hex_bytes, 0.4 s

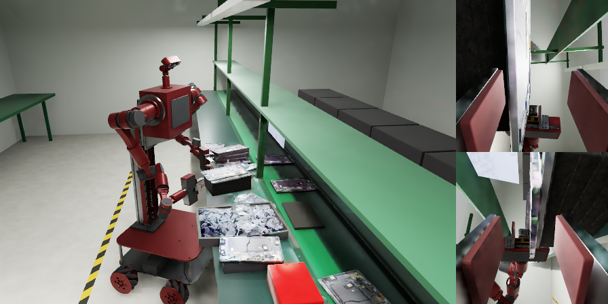R -153 815 1720, 56 -1 83, 8 100 -4, 32. L -104 804 1963, 49 0 -87, -5 -100 -2, 40. Camera 911, 0 34 94, 100 0 0

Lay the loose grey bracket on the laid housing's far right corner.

8677B17C77AD71E7109878048886F17FB7FB8038D1
